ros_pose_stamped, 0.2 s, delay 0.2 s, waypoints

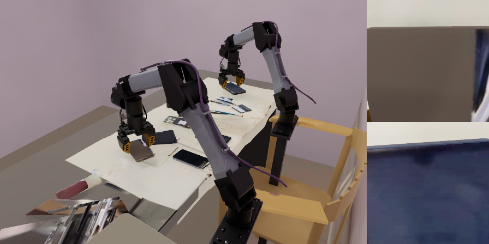R 345 -558 40, 0 0 -100, -64 -77 0, 80. L 425 183 37, -1 0 -100, -50 -87 1, 71. Camera -134 864 600, 42 -77 -47, -88 -48 0
right_pose: {position: {x: 0.3452, y: -0.5584, z: 0.0395}, orientation: {x: -0.940, y: 0.340, z: 0.000, w: 0.001}}
right_gripper: {position: 0.0799}
left_pose: {position: {x: 0.4250, y: 0.1830, z: 0.0368}, orientation: {x: 0.966, y: -0.260, z: -0.005, w: 0.001}}
left_gripper: {position: 0.0714}

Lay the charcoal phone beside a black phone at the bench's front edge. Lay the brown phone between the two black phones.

right_pose: {position: {x: 0.3418, y: -0.5562, z: 0.0513}, orientation: {x: -0.940, y: 0.340, z: -0.008, w: -0.005}}
right_gripper: {position: 0.0580}
left_pose: {position: {x: 0.4241, y: 0.1840, z: 0.0501}, orientation: {x: 0.966, y: -0.259, z: 0.011, w: 0.001}}
left_gripper: {position: 0.0502}
